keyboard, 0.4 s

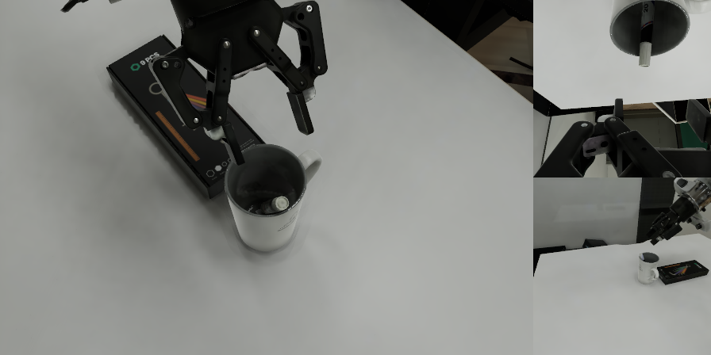R 3 362 220, 31 73 -60, 89 0 46, 63. Camera 576, 0 89 45, 100 0 0

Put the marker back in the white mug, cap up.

> f1 x1
